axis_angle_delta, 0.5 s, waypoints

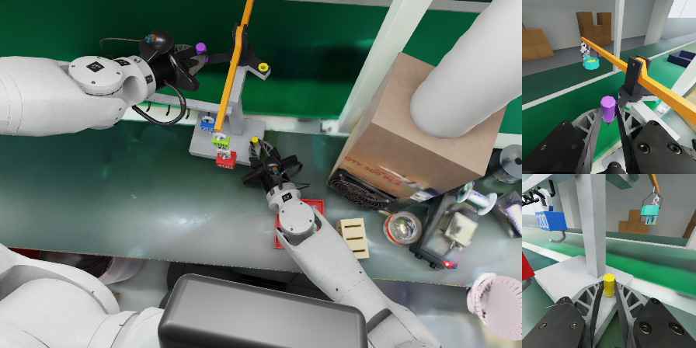R 433 88 56, 79 55 -26, 57 -82 0, 18. L 528 222 274, 76 -41 -50, -47 -88 0, 21. Camera 107 6 907, 27 5 -96, 20 -98 0

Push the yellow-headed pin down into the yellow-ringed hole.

right position: 0.0 0.0 3.5; rotation: 0.92 -0.21 -0.34 0.1; gripper: 0.0
left position: 0.0 0.0 0.0; rotation: 0.62 0.33 0.71 0.3; gripper: 0.0
